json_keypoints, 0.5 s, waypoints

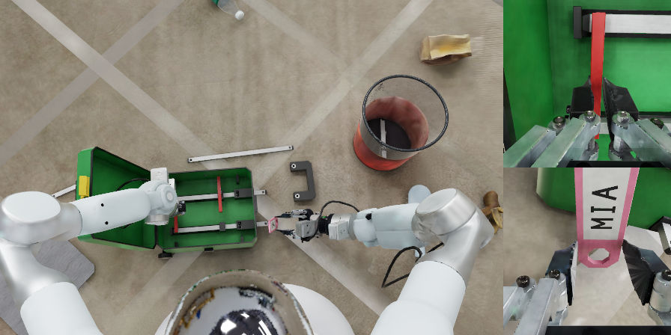R 351 -116 45, 23 80 -55, 94 -3 34, 37. L 418 193 39, 9 -1 -100, -3 -100 0, 9. Camera 99 -10 1425, 30 -3 -95, -10 -99 0
{"right": {"points": [324.2, -212.6, 111.2, 324.4, -115.6, 35.0, 378.3, -117.1, 54.8]}, "left": {"points": [407.0, 193.8, 158.3, 417.2, 178.3, 38.9, 417.9, 207.7, 38.7]}}

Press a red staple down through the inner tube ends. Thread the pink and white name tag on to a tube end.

{"right": {"points": [326.6, -189.6, 107.5, 344.1, -93.2, 37.5, 362.9, -93.7, 44.3]}, "left": {"points": [407.0, 193.8, 158.3, 417.3, 183.0, 38.8, 417.8, 203.0, 38.8]}}
